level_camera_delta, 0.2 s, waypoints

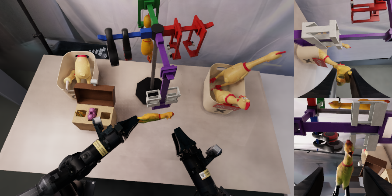R 116 580 150, -43 0 90, 1 100 1, 50. L -32 580 196, 74 7 67, 11 -99 -2, 19. Camera 902, 2 90 44, 100 -2 0

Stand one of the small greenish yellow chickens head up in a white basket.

R500500500500500500501 L511498499500502492481
